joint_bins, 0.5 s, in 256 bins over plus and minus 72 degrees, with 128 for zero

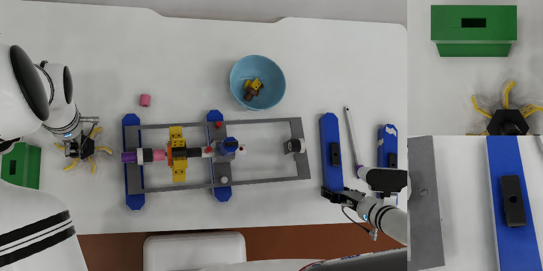R joints 52 84 -38 105 -14 -56 -18, 205 -304 27, 34 -2 -94, -5 -100 0, 56. L joints -82 -72 40 -74 16 -24 -86, 326 330 113, 0 2 -100, 100 0 0, 36. Camera 153 197 892, 23 -17 -96, -5 -98 17

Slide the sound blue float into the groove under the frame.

128 129 128 126 128 129 128 255 128 128 128 128 128 128 128 159
